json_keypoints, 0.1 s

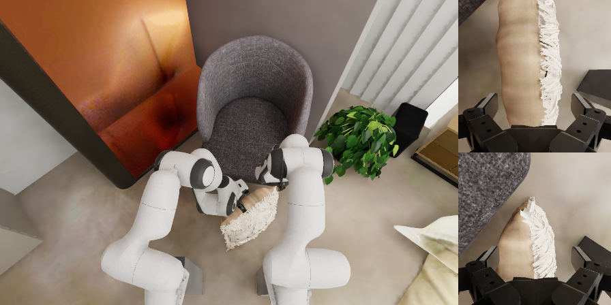R 499 -267 516, -17 -3 -98, -83 -54 17, 85. L 375 -61 529, -1 -26 -97, -82 -55 16, 85. Camera -82 -36 1961, 48 2 -88, 1 -100 -2
{"right": {"points": [520.1, -263.4, 633.7, 542.6, -239.3, 507.0, 455.8, -295.7, 524.3]}, "left": {"points": [376.4, -30.1, 644.6, 331.8, -89.6, 536.9, 418.0, -32.1, 520.5]}}

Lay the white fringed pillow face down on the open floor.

{"right": {"points": [523.6, -262.6, 608.9, 546.8, -236.8, 482.7, 460.9, -294.9, 498.6]}, "left": {"points": [375.7, -35.5, 618.7, 332.4, -95.0, 510.4, 418.4, -36.9, 494.9]}}
